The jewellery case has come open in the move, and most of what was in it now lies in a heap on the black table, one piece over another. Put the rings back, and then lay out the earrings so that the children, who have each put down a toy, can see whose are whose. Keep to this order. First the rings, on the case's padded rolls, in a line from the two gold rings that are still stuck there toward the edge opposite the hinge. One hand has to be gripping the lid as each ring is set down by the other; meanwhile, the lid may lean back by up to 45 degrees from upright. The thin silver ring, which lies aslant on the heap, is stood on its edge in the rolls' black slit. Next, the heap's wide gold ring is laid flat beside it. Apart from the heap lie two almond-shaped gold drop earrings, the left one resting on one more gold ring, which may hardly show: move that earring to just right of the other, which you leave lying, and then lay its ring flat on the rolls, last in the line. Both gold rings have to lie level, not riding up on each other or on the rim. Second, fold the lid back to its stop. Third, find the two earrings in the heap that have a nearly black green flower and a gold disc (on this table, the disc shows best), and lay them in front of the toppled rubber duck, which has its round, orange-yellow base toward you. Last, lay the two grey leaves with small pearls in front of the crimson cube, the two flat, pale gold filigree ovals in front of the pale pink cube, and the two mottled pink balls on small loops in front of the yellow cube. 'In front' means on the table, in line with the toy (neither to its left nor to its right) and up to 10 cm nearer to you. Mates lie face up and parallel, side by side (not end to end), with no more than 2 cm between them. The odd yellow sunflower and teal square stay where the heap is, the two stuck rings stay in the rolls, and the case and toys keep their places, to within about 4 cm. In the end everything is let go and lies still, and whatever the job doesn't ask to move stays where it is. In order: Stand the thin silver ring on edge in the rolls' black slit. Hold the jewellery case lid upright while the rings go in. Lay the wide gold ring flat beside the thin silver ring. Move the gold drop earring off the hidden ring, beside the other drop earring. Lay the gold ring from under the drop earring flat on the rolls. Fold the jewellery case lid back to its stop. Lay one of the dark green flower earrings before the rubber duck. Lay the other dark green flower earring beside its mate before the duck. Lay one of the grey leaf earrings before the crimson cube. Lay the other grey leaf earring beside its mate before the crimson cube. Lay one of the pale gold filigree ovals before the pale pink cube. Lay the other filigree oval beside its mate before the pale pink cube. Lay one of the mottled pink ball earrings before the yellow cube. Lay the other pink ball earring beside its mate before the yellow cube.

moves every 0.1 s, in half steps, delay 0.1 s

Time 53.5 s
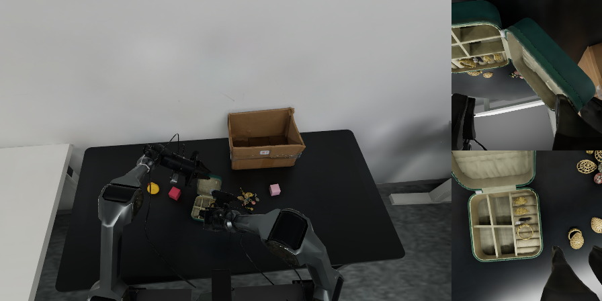C556 R496749340510594532595500469032 L483740379578562498516482597018

R515514477485510515500
R511518482487508513500
R505516488491506514500
R498512496496504510500
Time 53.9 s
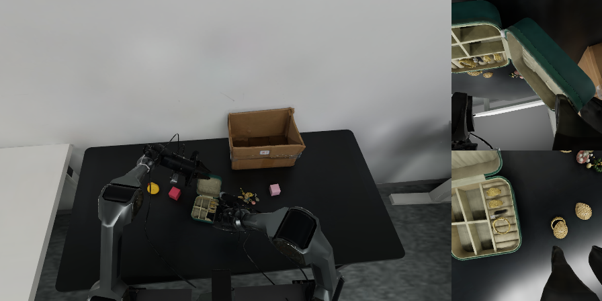C556 R501752335508597523593502462032 L483740379578562498516482597018

R494510504500502508500
R492510510500500506500
R494512510
R496516510
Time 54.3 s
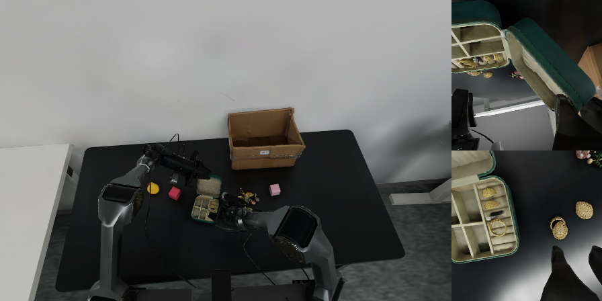C556 R501753336505598522592504461032 L483740379578562498516482597018

R496514508
R494510506
R492506504
R494504504
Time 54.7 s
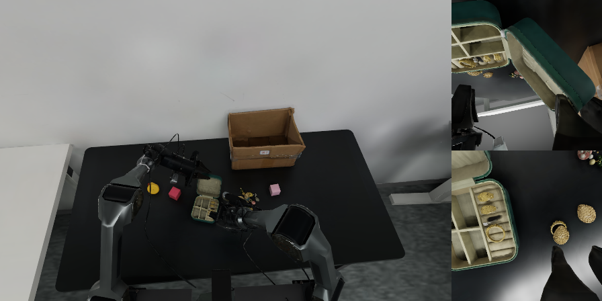C556 R502755337505598521591504460032 L483740379578562498516482597018

R494504502
R492502502
R492502502
R494502502
R496500502
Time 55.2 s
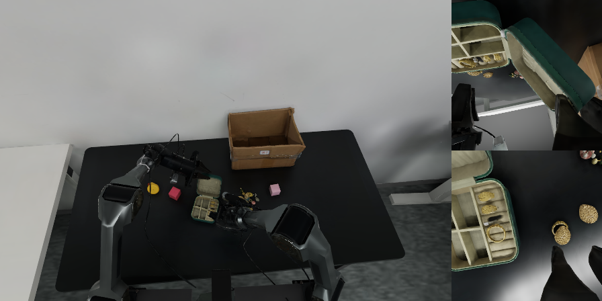C556 R502756337505598521592504460032 L483740379578562498516482597018

hold
hold
hold
R500506504500488504500
R502514508502476506500
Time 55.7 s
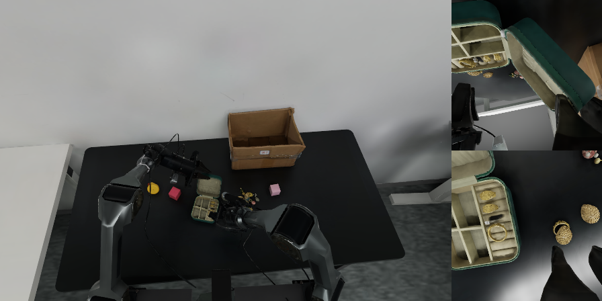C556 R501756337504598521592505462032 L483740379578562498516482597018

R504522510502474506500
R506522508502476504500
R504518506500484502500
R504516504500490500500
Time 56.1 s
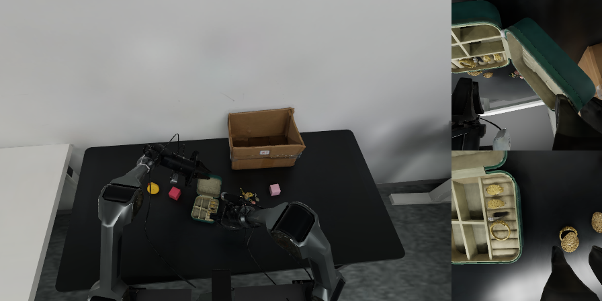C556 R501758339498598522596508473032 L483740379578562498516482597018

R504518504
R504518502
R504516502
R502512502
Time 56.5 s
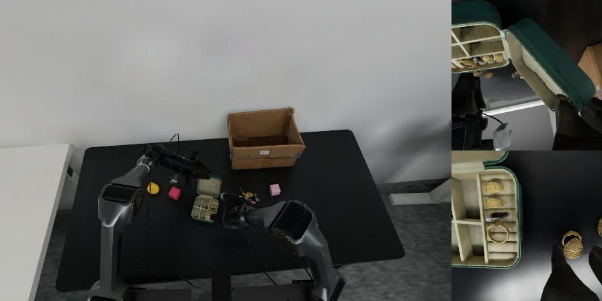C556 R501761339497598522597508477032 L483740379578562498516482597018

R502510502
R502506502
hold
R500500502500502502495
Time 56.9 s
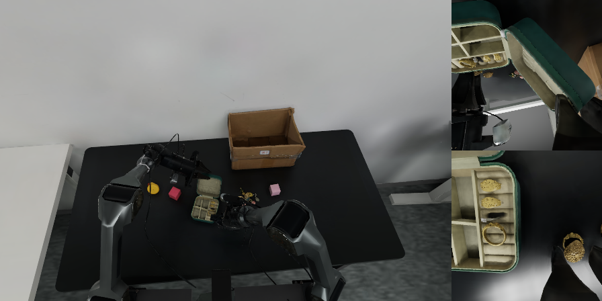C556 R502763340497598522597508478032 L483740379578562498516482597018

R500500500500502502495
R502500500500502500494
R502502500500502500494
R502502498500502500494
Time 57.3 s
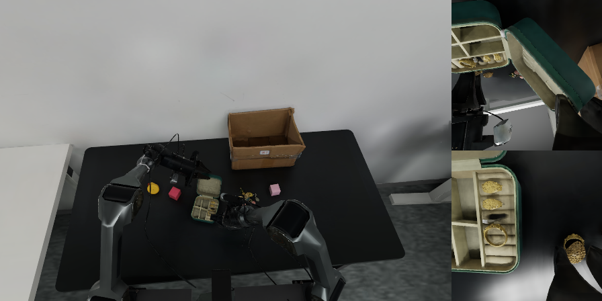C556 R501763340496598522597508478026 L483740379578562498516482597018

R502500498500502500494
R502500498500500500494
R502502498500500500494
R502502498500500500494
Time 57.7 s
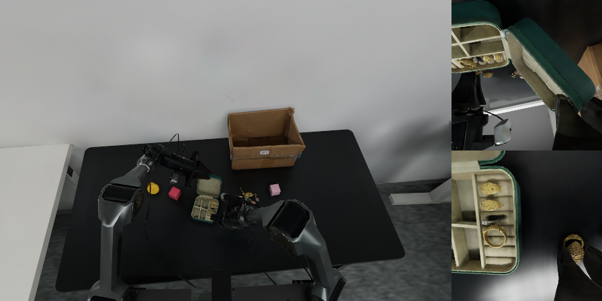C556 R501763340497597522597509477020 L483740379578562498516482597018

R502500498500500500495
R500500498500500500507
hold
hold
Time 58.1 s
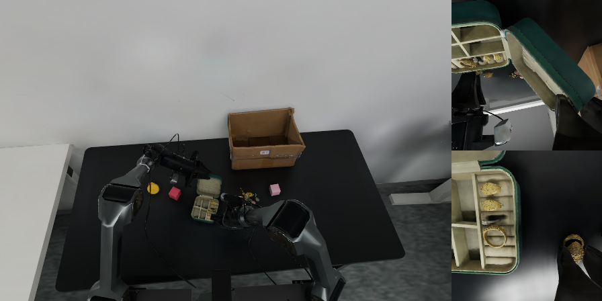C556 R501763340496597522597509477019 L483740379578562498516482597018

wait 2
R500490498
R502478500
R504460500498496496500
R506442504496492494500
R518454509491480488500
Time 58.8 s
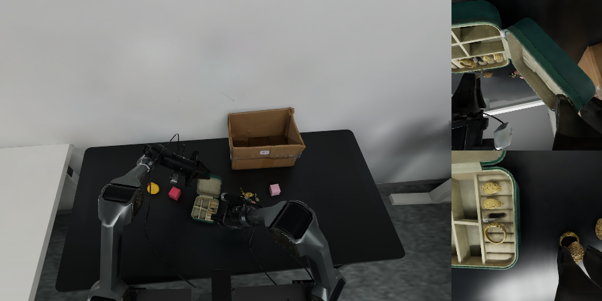C556 R502760339497598521597507478019 L483740379578562498516482597018

R525468515487470485500
R533484518481464485500
R535490518477462485500
R535494518474460489500
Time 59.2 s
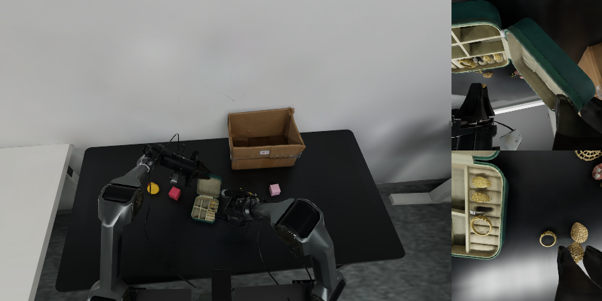C556 R508757340504599513600497493019 L483740379578562498516482597018

R535500516470460493500
R537502514468460497500
R535502514468462501500
R520498511478474503500
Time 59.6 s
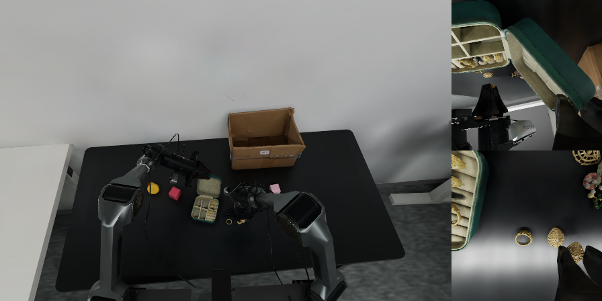C556 R516758342508600498598492516019 L483740379578562498516482597018

R510506510484482505500
R504510508488486505500
R506514510490488506500
R502508510494492506500
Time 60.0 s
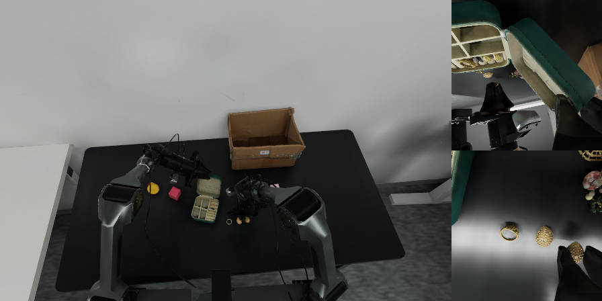C556 R519760343508599489596495527019 L483740379578562498516482597018

R496506510496496504500
R492508510
R492510510
R492512510
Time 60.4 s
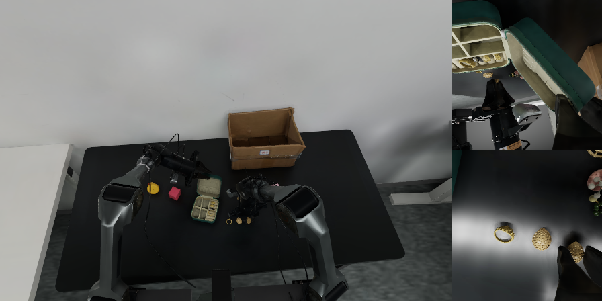C556 R520762343508599486595497530019 L483740379578562498516482597018

R489510512
R487504513504500506500
R489500514504500506500
R489500514504500506514
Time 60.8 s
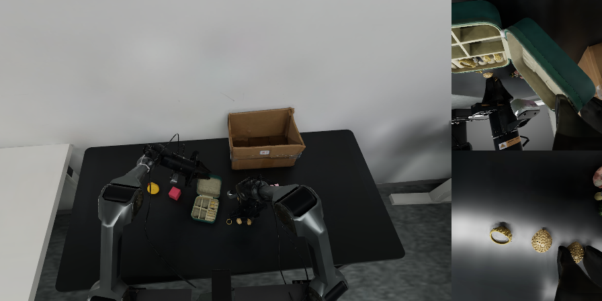C556 R521764342509598484595496530019 L483740379578562498516482597018

R487500513504500506507
R489500514
R493500512
R492500510
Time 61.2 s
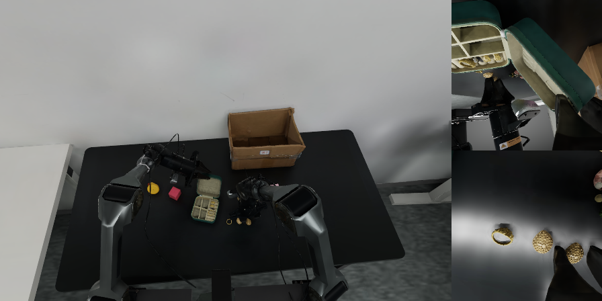C556 R521764342508599485595497530027 L483740379578562498516482597018

R492500510
R492500510
R492500510
R492500510
R492500510
R492500510
R492500510
R492500510
R492500510
R492500510
R492500510502500502495
R492500510502500502495
R492500510502500502494
R494500506502500502494
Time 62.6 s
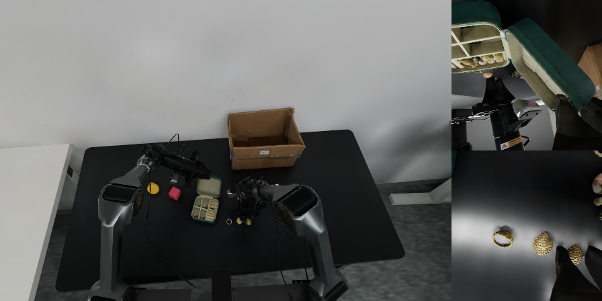C556 R520764343507599485595498530023 L483740379578562498516482597018

R496500504502500502494
R496500502500500500494
R498500500500500500494
R498500500500500500495
